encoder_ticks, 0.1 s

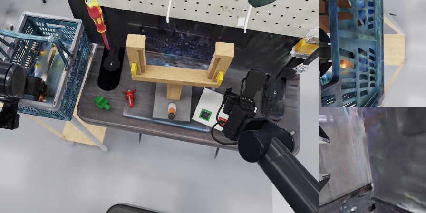R joints -41 -16 66 -54 -79 9 -44, 598 -142 51, 69 -13 -71, -19 -98 -1, 49. L joints 92 144 13 -53 -39 -15 8, 488 503 57, 30 6 -95, -4 100 5, 19. Camera 231 46 857, 32 7 -94, 21 -98 0
1577,1861,2802,1429,1153,2151,1550,49,3096,3681,2200,1440,1602,1874,2139,19

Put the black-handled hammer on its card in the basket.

1577,1861,2802,1429,1153,2151,1550,50,3112,3688,2204,1459,1605,1872,2146,6
